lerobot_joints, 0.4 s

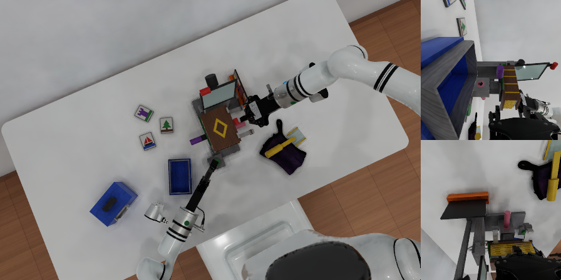R joints 51 79 -139 -59 -56 -55 -77, 383 -88 147, 5 64 -77, -100 7 0, 0. L joints -5 -115 130 31 9 71 250, 305 45 119, 59 -81 -3, 2 -2 100, 51. Camera 275 76 1087, 10 -6 -99, -44 -90 1
{"right_j1.pos": 50.6, "right_j2.pos": 79.2, "right_j3.pos": -139.1, "right_j4.pos": -59.4, "right_j5.pos": -56.4, "right_j6.pos": -55.5, "right_j7.pos": -77.4, "right_grip.pos": 0, "left_j1.pos": -5.3, "left_j2.pos": -114.6, "left_j3.pos": 130.2, "left_j4.pos": 31.3, "left_j5.pos": 9.3, "left_j6.pos": 70.5, "left_j7.pos": 249.5, "left_grip.pos": 82}

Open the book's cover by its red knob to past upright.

{"right_j1.pos": 53.7, "right_j2.pos": 79.8, "right_j3.pos": -140.7, "right_j4.pos": -60.5, "right_j5.pos": -58.1, "right_j6.pos": -54.4, "right_j7.pos": -73.0, "right_grip.pos": 0, "left_j1.pos": 4.2, "left_j2.pos": -102.8, "left_j3.pos": 137.9, "left_j4.pos": 66.9, "left_j5.pos": 13.8, "left_j6.pos": 33.6, "left_j7.pos": 239.5, "left_grip.pos": 0}
